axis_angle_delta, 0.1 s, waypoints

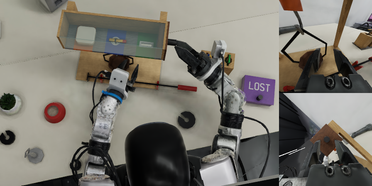R 340 -115 226, 61 68 40, 68 -19 -71, 36. L 366 8 74, 83 -53 -20, -54 -84 -1, 32. Camera -5 42 1085, 27 -4 -96, -16 -99 0

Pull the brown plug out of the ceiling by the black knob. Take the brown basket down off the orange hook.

right position: 0.7 1.0 0.5; rotation: 0.23 0.93 0.28 0.2
left position: 1.1 -0.5 -0.4; rotation: -0.13 0.06 -0.99 3.5; gripper: 3.2
